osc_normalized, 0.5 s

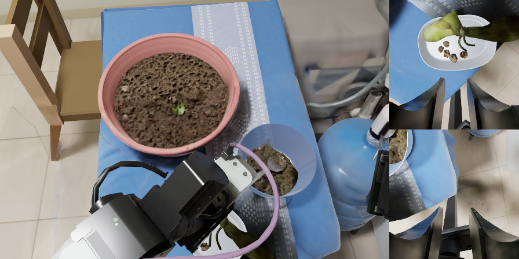R 194 -320 207, 47 -13 -87, -27 -96 0, 31. L 189 -7 200, 32 -43 -84, -80 -60 0, 26. Camera 53 -2 824, 44 -2 -90, -8 -100 -2

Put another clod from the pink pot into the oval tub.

done
